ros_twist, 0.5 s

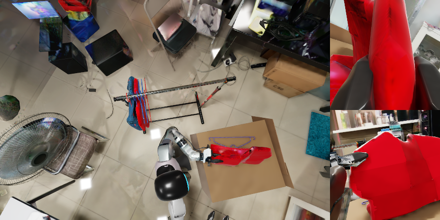R 224 -274 228, 60 76 26, 80 -58 -14, 72. L 325 14 198, 95 -31 10, -32 -84 45, 22. Camera 18 209 1222, 4 18 -98, 97 -23 0

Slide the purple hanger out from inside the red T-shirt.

right_twist: {linear: {x: 0.000, y: 0.000, z: 0.000}, angular: {x: 0.00, y: 0.00, z: 0.00}}
right_gripper: {position: 0.072}
left_twist: {linear: {x: -0.020, y: -0.052, z: -0.078}, angular: {x: -0.04, y: 0.01, z: 0.00}}
left_gripper: {position: 0.000}
